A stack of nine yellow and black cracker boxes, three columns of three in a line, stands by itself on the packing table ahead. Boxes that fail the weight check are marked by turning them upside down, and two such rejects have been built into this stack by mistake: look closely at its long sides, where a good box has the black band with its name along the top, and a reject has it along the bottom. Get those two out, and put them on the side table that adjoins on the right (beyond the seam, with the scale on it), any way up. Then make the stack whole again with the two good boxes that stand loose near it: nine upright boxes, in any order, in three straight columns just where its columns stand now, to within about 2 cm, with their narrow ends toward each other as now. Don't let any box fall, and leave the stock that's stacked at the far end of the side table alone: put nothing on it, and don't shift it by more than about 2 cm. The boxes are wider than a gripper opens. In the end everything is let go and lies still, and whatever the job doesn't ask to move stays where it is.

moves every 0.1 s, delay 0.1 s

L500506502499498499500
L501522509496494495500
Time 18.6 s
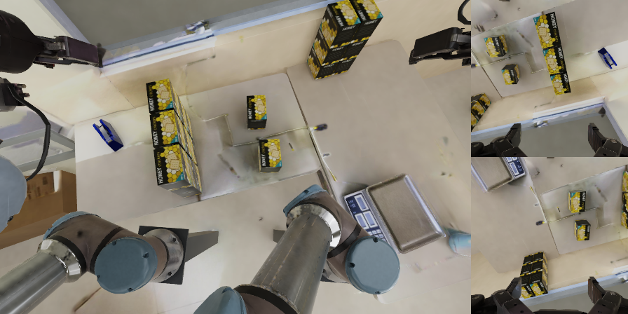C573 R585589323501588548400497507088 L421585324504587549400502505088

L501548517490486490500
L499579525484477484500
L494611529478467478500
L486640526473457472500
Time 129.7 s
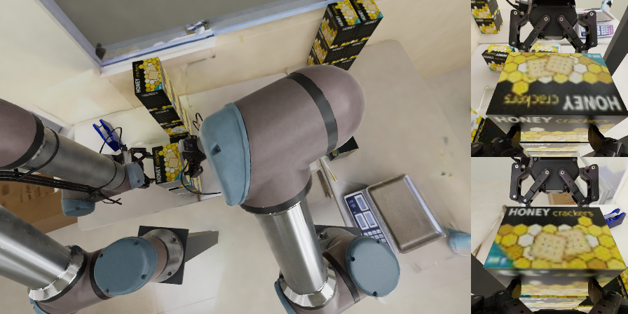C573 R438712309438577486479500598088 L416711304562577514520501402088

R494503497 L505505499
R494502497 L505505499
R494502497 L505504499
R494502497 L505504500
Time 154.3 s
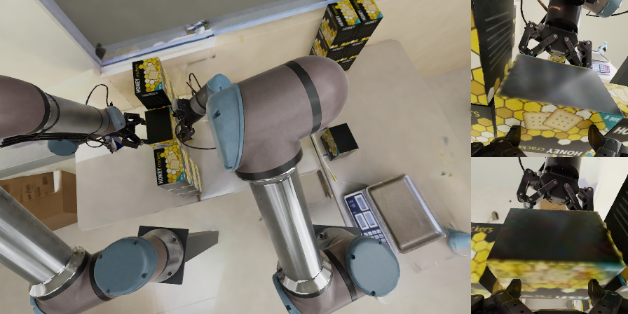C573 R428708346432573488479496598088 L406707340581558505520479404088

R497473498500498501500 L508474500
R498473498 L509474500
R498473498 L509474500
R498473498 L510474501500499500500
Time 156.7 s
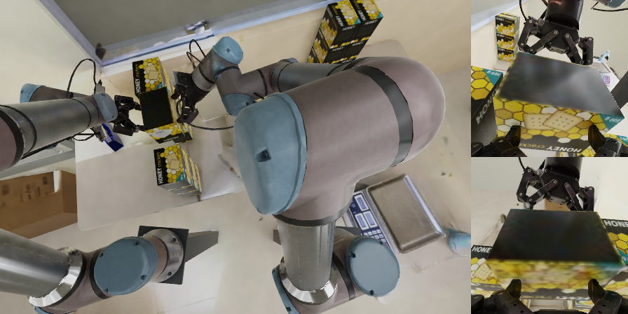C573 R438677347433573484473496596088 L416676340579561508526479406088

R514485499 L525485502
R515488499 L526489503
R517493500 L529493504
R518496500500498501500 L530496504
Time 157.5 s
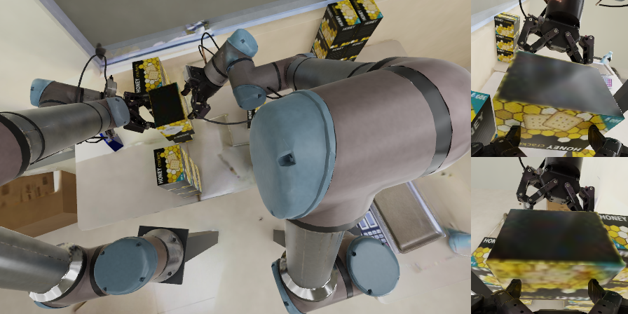C573 R448674349433573483472496596088 L426674341577563509527479406088

R521499501 L533499505
R517499501 L529499505
R516501500 L527500504
R515502500500498501500 L527502504
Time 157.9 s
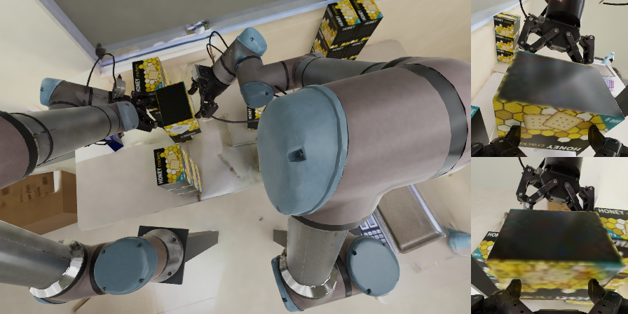C573 R453674350433573483471496596088 L432674342577563509528479406088

R517504501 L528504505500500500500
R518505501 L530505505
R519505501 L530506505
R519505501 L531506506
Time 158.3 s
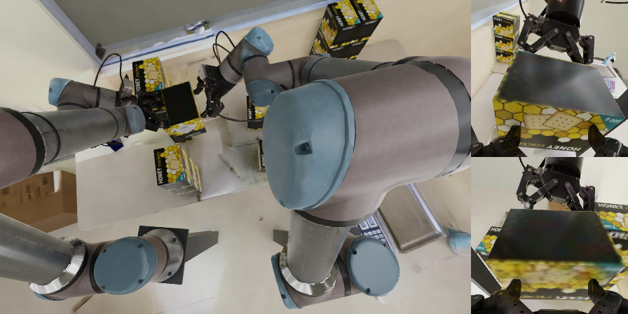C573 R458676350433572482470496595088 L437675342577563509528479406088

R521506503 L533506507500500501500
R519506502 L530506506
R518506501 L529506505
R518507502 L529507506
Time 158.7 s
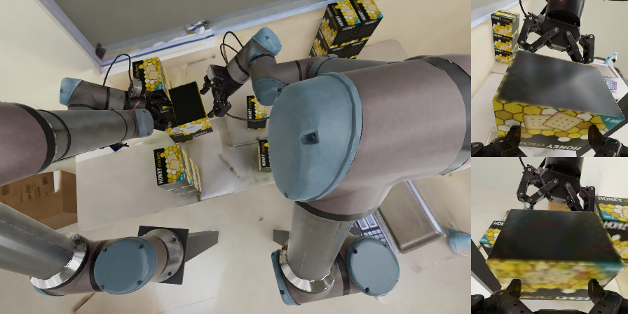C573 R463677351433572482470496595088 L442677344576564509529479407088

R519508503 L531508507
R519508502 L531508507
R518509502 L529508506
R519509502 L530508506
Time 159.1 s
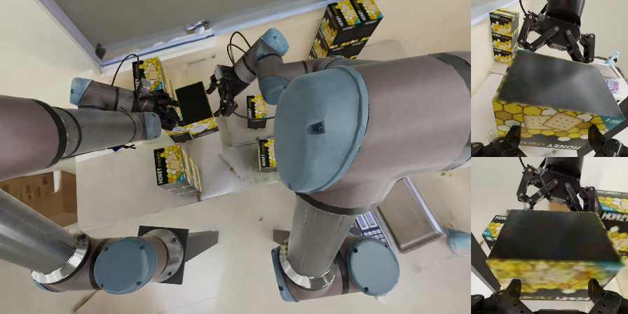C573 R468679353433573482470495595088 L447679345576564509529479407088

R520510503 L532509507500500500500
R520510502 L531509506
R518510502 L529509506
R519510502 L530509506500501501500
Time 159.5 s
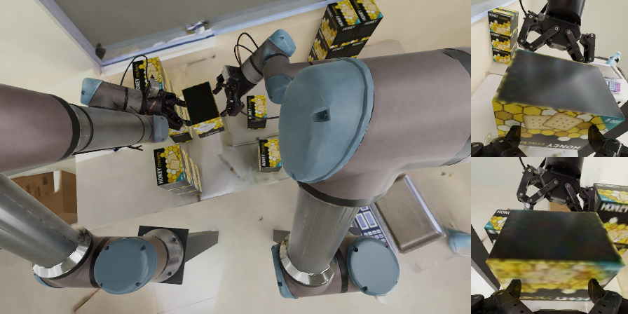C573 R474682354433572482470495595088 L452681346576564509529479407088

R520511503 L531510507
R519511503 L530510507
R518510502 L529509506
R518510503 L529509507
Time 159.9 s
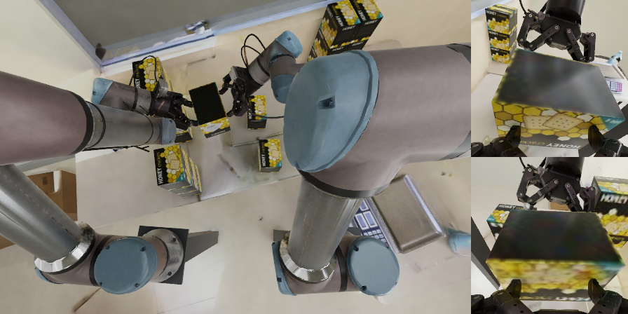C573 R479684355433572482470495595088 L458684347575565509529479407088

R519511504 L531510508
R519511503 L530509507
R514508502 L525507506
R514508502 L525507506
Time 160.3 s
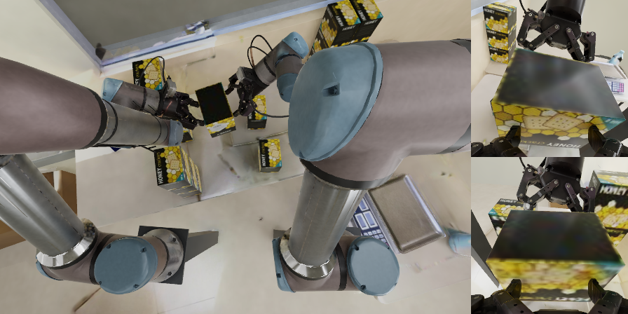C573 R484687357433572482470495595088 L463687349575565509529479407088

R515509503 L527508507500500500500
R516510503 L527508507
R516510503 L527508507
R517511504 L528509508
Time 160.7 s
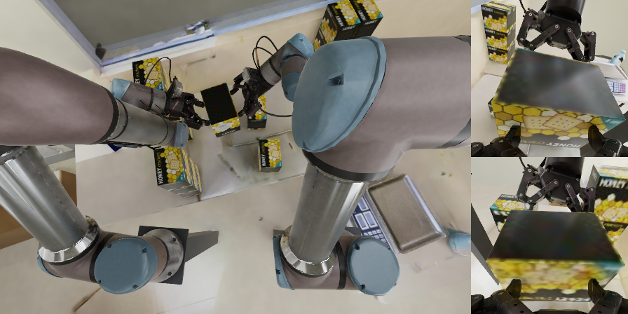C573 R488689358433572482470496595088 L467689350575566509529479407088

R519511505 L530510509
R518511504 L530510508500501501500
R517510504 L528509508
R517511504 L529510508
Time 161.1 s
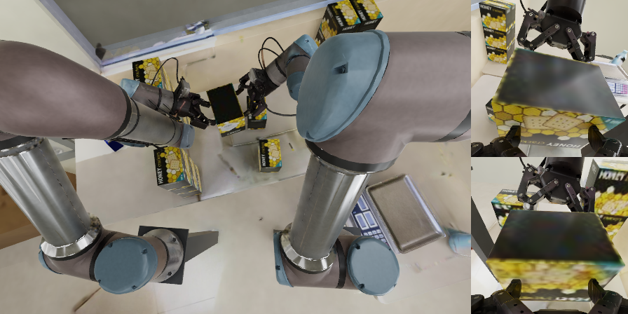C573 R493692359433572482470496595088 L472692351575566508529479407088

R519511505 L530511509
R518511505 L530510509
R517511505 L528510508
R517511505 L529510509
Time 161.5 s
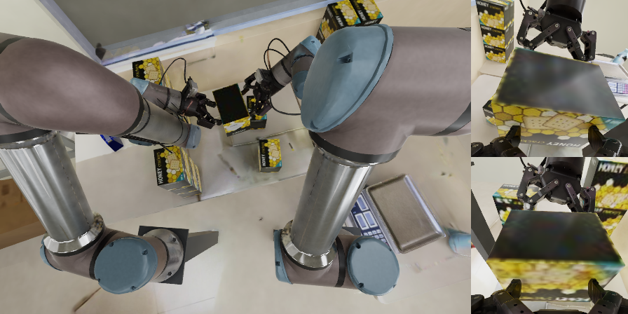C573 R498695360433572482470496595088 L477695353574567508529479407088

R519512506 L531511510
R519512505 L530510509
R515510504 L526509508
R515510504 L527509508
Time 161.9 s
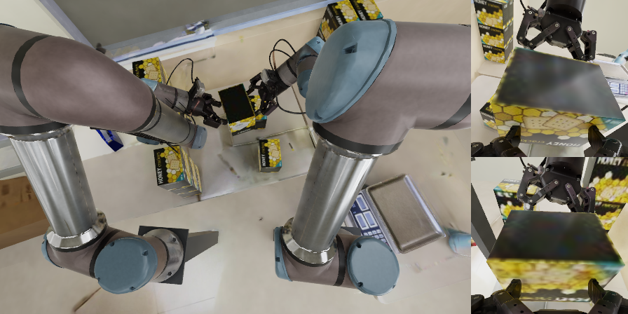C573 R503698362433572482470495595088 L482698354574567508529479407088

R517511505 L528509509500500501500
R517511505 L528510508
R516511504 L527510508
R517512505 L528510508
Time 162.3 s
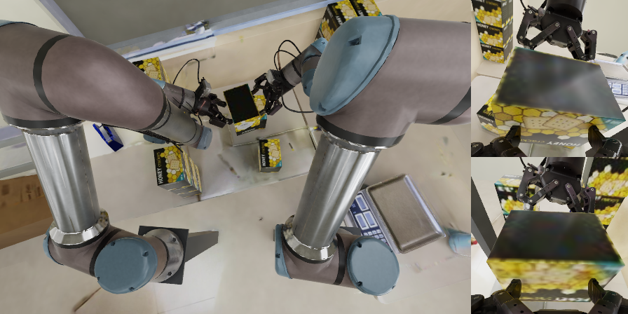C573 R508700364433572482470495595088 L486700356574567508529479407088

R519512506 L530511509
R518512505 L529510509
R516511504 L527509508
R516511504 L527509509
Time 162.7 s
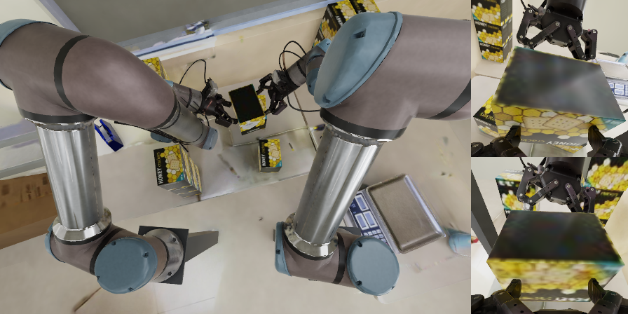C573 R513703365433572482470495595088 L491703358573568508529479407088

R517512505 L529510509
R517512505 L528510509
R516512505 L527510509501501500500
R517512505 L528510509
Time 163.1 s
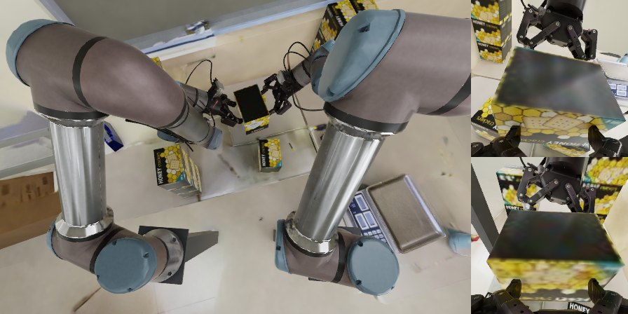C573 R517706367433572482470495595088 L496706359573568508529479407088

R519512506 L530511510
R518512505 L529511509
R516512504 L527510508500501500500
R516512504 L527510508
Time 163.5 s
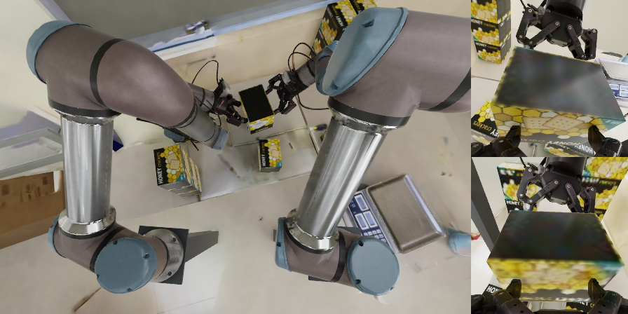C573 R522709369433572482470495595088 L501709361573568508529479407088

R518512505 L529510509
R517512505 L528510509
R517512505 L527510509
R517512505 L528510509
